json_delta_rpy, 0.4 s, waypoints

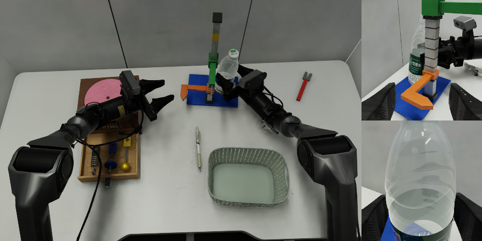R 609 -133 99, 83 56 -1, 56 -83 -2, 61. L 514 62 147, 45 -88 -13, -89 -45 -1, 50. Camera 11 6 880, 48 2 -88, -2 -100 -3

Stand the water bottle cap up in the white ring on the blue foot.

{"right": {"position": {"x": -1.7, "y": 2.8, "z": -0.9}, "rotation": {"roll": -3.6, "pitch": 3.9, "yaw": -0.5}, "grip": 0.50}, "left": {"position": {"x": -0.2, "y": -0.1, "z": -0.1}}}
